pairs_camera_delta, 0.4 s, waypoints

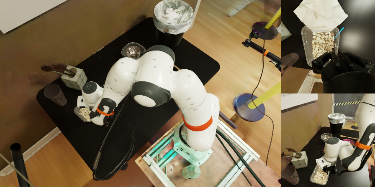R -277 126 1153, -11 44 89, 74 63 -22, 16. Camera 1152, 0 -46 -89

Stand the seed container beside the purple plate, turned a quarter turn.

position x=+2 y=-19 z=-40 rotation rx=-0.3 ry=+0.1 rz=-0.5 grip=-16
